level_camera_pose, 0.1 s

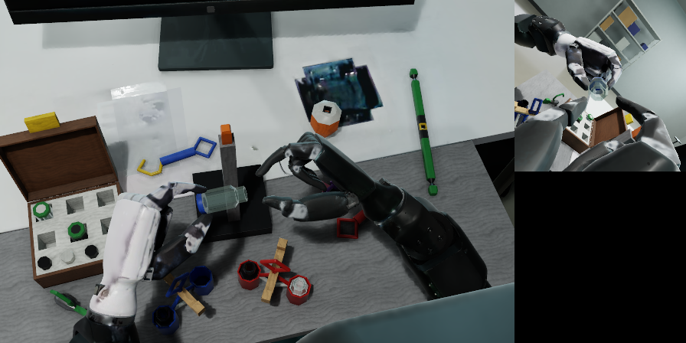R 11 591 301, -96 3 -29, -21 -73 64, 29, tips 3 88 173, 5 141 185, -7 91 119, -27 92 121, -46 95 119. L -64 607 288, 88 15 46, -22 -72 66, 25, tips 14 103 164, 16 153 170, 22 103 108, 41 105 108, 58 110 104. Camera 868, 0 88 48, 100 0 0
R503648325404503471479427564029t500500500i500500500m500500500r500500500l500500500 L484652322588515546478428566025t500500500i500500500m500500500r500500500l500500500

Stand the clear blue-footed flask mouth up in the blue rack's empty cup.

R503648325404503471479426564034t500501500 L484651322588515546478428565014
